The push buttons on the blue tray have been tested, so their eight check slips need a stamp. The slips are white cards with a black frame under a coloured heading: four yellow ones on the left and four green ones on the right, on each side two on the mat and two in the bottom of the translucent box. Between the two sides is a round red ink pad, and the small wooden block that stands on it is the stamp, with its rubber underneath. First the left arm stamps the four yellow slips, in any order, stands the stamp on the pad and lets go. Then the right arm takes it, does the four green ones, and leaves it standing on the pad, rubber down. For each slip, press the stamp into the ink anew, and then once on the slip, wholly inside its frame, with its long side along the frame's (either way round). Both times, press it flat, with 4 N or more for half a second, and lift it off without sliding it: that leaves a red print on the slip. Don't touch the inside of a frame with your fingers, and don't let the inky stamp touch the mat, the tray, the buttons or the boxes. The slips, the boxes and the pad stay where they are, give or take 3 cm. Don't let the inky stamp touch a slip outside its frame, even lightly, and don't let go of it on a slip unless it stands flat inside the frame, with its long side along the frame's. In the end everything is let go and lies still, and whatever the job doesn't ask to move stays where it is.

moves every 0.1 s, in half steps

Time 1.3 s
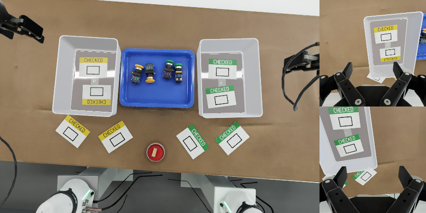C587 R598622283505600498599495489088e599563165 L404627307499600495599501487087e399570190

L517512483500486500474
L534524466500470500474
L553534449502462500476
L567536434504460500493
L564532427504464500500
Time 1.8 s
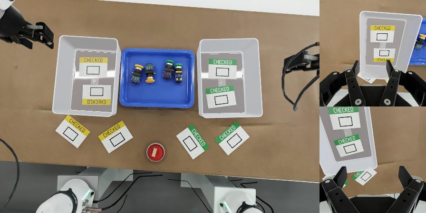C587 R598622283505600498599495489088e599563165 L410631303499600494600501502062e400569188

L562528419504464502500
L560526415506464502500
L556526419506464502500
L556526419506464502500
L556526419506464502500
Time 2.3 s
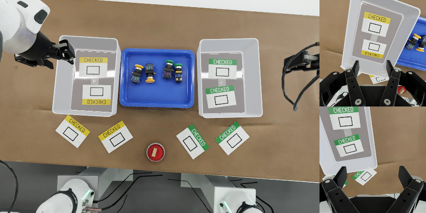C587 R598622283505600498599495489088e599563165 L425637290501600494597501526062e401565176

L554526423506466502500
L554526423506464502500
L556526423506464502500
L554524425506464502500
L556526425506464502500
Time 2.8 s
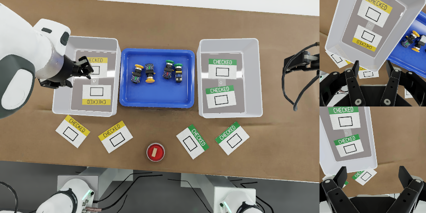C587 R598622283505600498599495489088e599563165 L436642279500600494590502544062e400563168

L556526423508464502500
L554526427508464500500
L556528425506464500500
L556530425506464500500
L556530427506464498500
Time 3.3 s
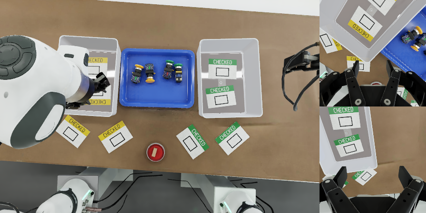C587 R598622283505600498599495489088e599563165 L449648266499600496577504564062e401562161

L558534429506464498500
L558538429506462496500
L556538429506464496500
L557542431504464494500
L555546431504462494500
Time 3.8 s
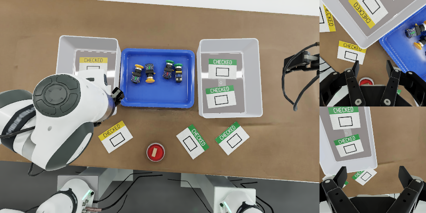C587 R598622283505600498599495489088e599563165 L460655255498600497562503578062e401562157

L551546435504462494500
L549554437504462494500
L547560440504462496500
L543560444504462496500
L538560452504464496500
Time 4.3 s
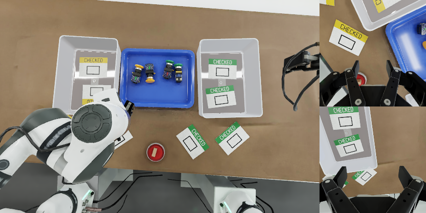C587 R598622283505600498599495489088e599563165 L470666246498600499544502590062e403562155

L532556460504468494500
L525550471502472494500
L521544477502474494500
L519536481500478494500
L517526485500484494500
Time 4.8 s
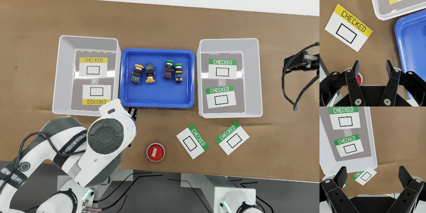C587 R598622283505600498599495489088e599563165 L473674241498600500531500595062e404562156

L515522487500488494500
L513520489500492494500
L513522489500494494500
L515524487500494496500
L515524487500494496500
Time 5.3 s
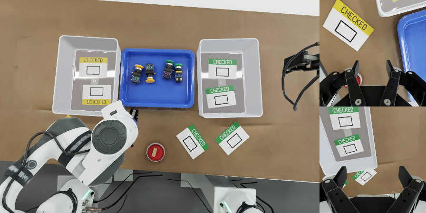C587 R598622283505600498599495489088e599563165 L474677240498600500528501596062e405562157

L513520487500494496500
L512514491500496496500
L508510494502496496500
L508506494502496496500
L508506494502496496500
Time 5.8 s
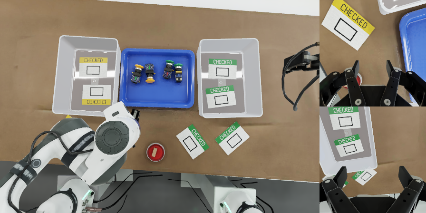C587 R598622283505600498599495489088e599563165 L475679240499600500528501596062e405562158

L506506494502496496500
L504504494
L502502496
hold
hold
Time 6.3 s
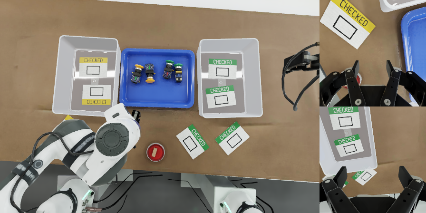C587 R598622283505600498599495489088e599563165 L476680239500600500527500596062e405562158

L498496498
L498496500
L498496500
L498496500
L498496498
L498496498
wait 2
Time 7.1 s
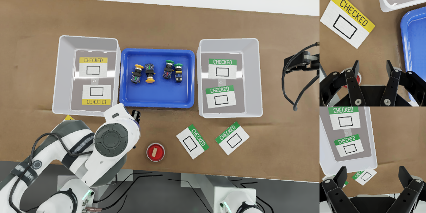C587 R598622283505600498599495489088e599563165 L476680239500600500527499596062e405562157

hold
hold
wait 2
L517506479
L532510456
L549512435
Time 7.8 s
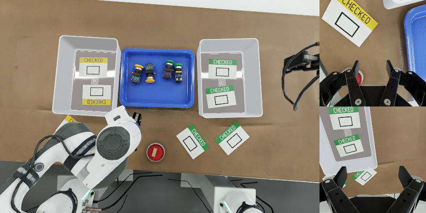C587 R598622283505600498599495489088e599563165 L478680236500600500527500596062e405562157

L558512425
L558510425
L556512427
L556514429
L555514431
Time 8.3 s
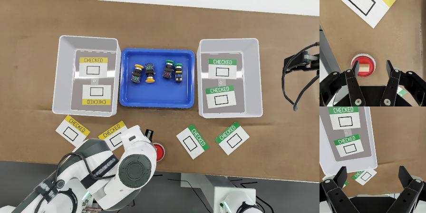C587 R598622283505600498599495489088e599563165 L488682222500600500527500596062e406562155

L540510454
L530524466
L525534479
L523542481
L525544481
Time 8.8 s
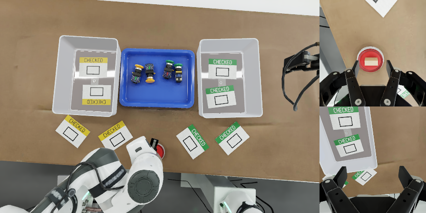C587 R598622283505600498599495489088e599563165 L493686214500600501526499596062e407562154

L525542485
L522538493
L518534499
L514532503
L514532505
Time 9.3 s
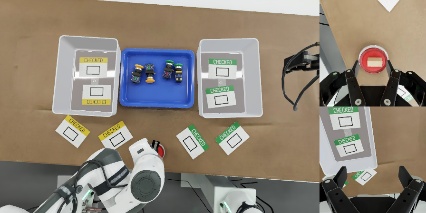C587 R598622283505600498599495489088e599563165 L494690212501600500526500597062e409563156

L512532505
L512530507
L510524507
L510518509
L510514509
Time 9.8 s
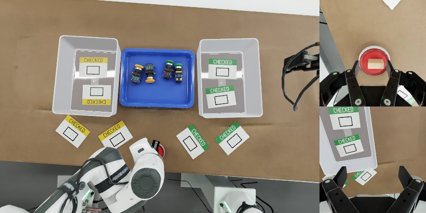C587 R598622283505600498599495489088e599563165 L494693211502600499525501597062e410563158

L510512509
L510512509
L510512509
L508508508
L508502508
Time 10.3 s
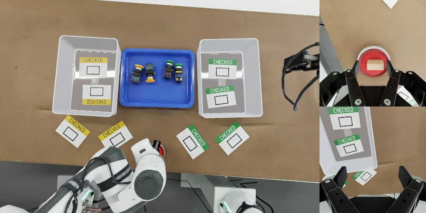C587 R598622283505600498599495489088e599563165 L495695211500600500527499596062e411563160

L506498508
L506496506
L502496502
hold
L496498498
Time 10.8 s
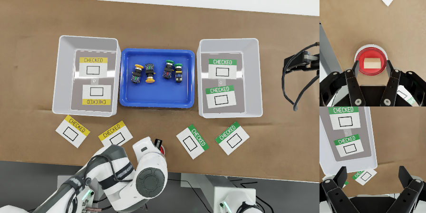C587 R598622283505600498599495489088e599563165 L496695212501600500527499596062e412563161

L496498498
L496498498
L496498498
L496498498
L496498498
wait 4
L500498500500500500460
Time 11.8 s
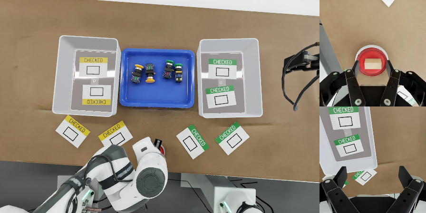C587 R598622283505600498599495489088e599563165 L496695212500600500527500596061e412563161

L500498500500500500460
L498498500500500500460
L498498500500500500460
L498498500500500500465
L498498500500500500465
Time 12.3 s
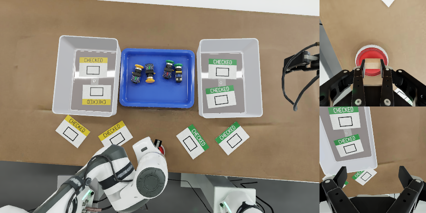C587 R598622283505600498599495489088e599563165 L496695212500600500527500596035e412563161

L498498500500500500465
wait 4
L500492500
L500486500
L500488500
L502490500
L502496498
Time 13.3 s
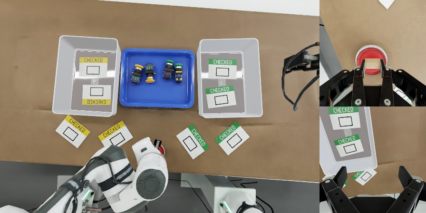C587 R598622283505600498599495489088e599563165 L495693213500600501527499596035e411563160

hold
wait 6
L502500496
hold
hold
L502508498
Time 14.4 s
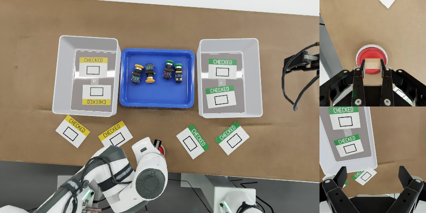C587 R598622283505600498599495489088e599563165 L495693212500600500526500596035e411563160

L500514500
L500520500
L500526500
L500534500
L502538500498502500490
L500544500
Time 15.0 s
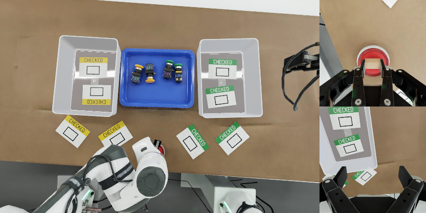C587 R598622283505600498599495489088e599563165 L495695212499600498526502596035e411563161

L498546502500502502490
L494544500
L492544500
L492544500
L492544500
L492544500
L492544500
L492544500
L492544500
L494494500502502500490
L494446500504502498490
L466436508504514498490
L439430519504528498490
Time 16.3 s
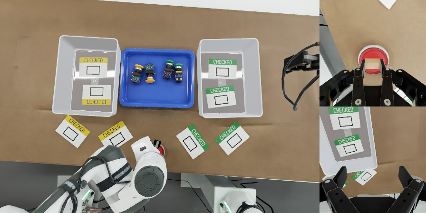C587 R598622283505600498599495489088e599563165 L494690212500600497530503595035e410563158

L433444519506528498490
L417470522506530498490
L407492519506534500490
L409504515504532500490
L405510517504534500490
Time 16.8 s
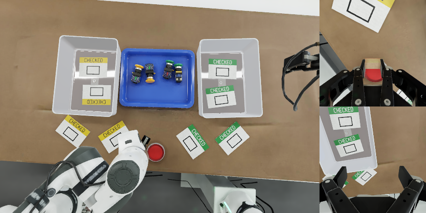C587 R598622283505600498599495489088e599563165 L480685218501600498550501587035e402562149

L403510519504536500490
L413510518504532500490
L411514519504534500490
L413518518506534500490
L415522520506534500490
